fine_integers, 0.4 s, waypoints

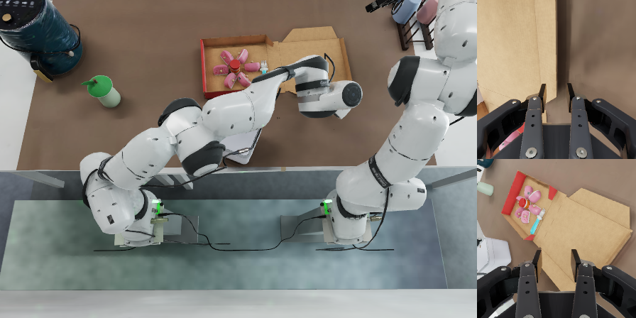R 626 -450 267, -6 71 -70, 51 -58 -63, 39. L 405 -275 48, 45 11 -89, -89 -6 -46, 31. Camera -156 16 1131, 27 0 -96, -1 -100 0
62638,-44952,26743,-22587,-6549,-1963,3880,40483,-27488,4795,-20008,18408,-3664,3088

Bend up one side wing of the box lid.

62655,-44917,26767,-22699,-6519,-1972,3898,41884,-27389,2657,-20138,18394,-3703,3096
